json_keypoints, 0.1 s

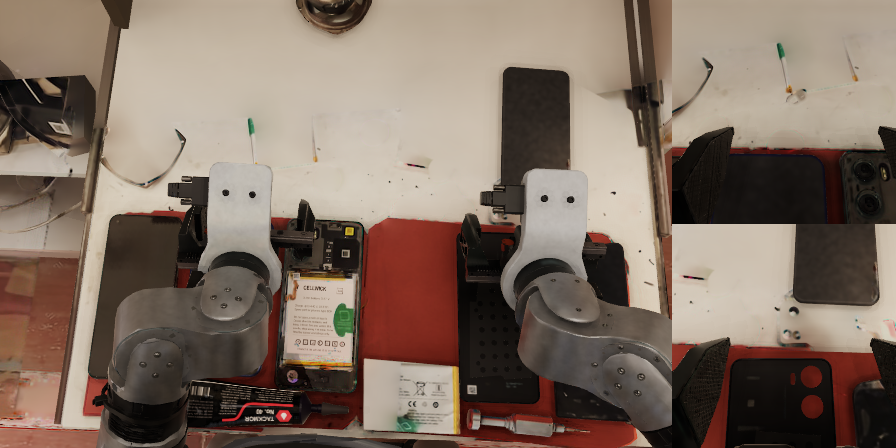R 303 -158 46, 71 1 -71, 1 -100 -2, 79. L 309 82 57, 77 1 -64, -1 -100 -3, 81. Camera 97 -1 676, 30 1 -95, 4 -100 0
{"right": {"points": [217.6, -159.5, 131.0, 302.3, -108.2, 46.9, 302.8, -207.3, 45.4]}, "left": {"points": [216.6, 80.2, 133.7, 308.5, 31.0, 55.5, 309.1, 132.2, 58.2]}}

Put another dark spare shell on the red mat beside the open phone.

{"right": {"points": [256.3, -169.9, 129.6, 344.3, -122.2, 46.9, 342.4, -221.1, 47.0]}, "left": {"points": [232.7, 118.8, 142.2, 323.6, 67.2, 64.2, 325.4, 169.3, 65.6]}}
